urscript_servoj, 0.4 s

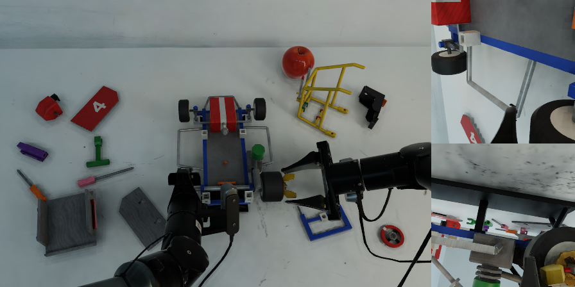R joints -3 121 -70 71 68 32, 383 -124 71, 7 87 -49, -98 -4 -20, 55. L joints -47 108 -54 93 37 -40, 382 74 64, 79 3 -61, -61 -2 -79, 69. Camera 97 23 684, 53 0 -85, -1 -100 0
servoj([-0.0581, 2.1058, -1.2192, 1.2414, 1.1844, 0.5546]) # right
rq_move(114) # right
servoj([-0.8154, 1.8932, -0.9406, 1.6172, 0.6530, -0.6917]) # left
rq_move(77) # left

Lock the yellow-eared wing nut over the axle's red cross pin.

servoj([-0.0584, 2.0876, -1.1703, 1.2971, 1.1516, 0.4244]) # right
rq_move(117) # right
servoj([-0.8154, 1.8925, -0.9406, 1.6228, 0.6530, -0.6917]) # left
rq_move(75) # left
